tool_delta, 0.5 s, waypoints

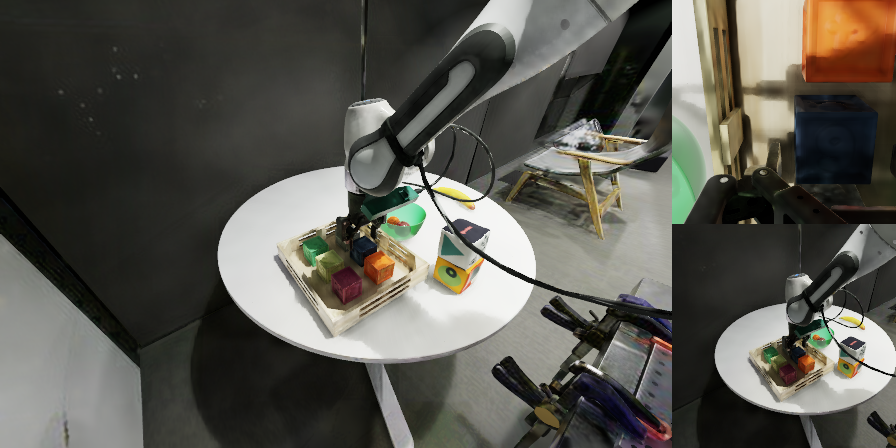R 55 417 512, 0 100 0, -85 0 -53, 80. Camera 476, -2 57 82, 100 4 0

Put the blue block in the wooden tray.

R505499414500500500501
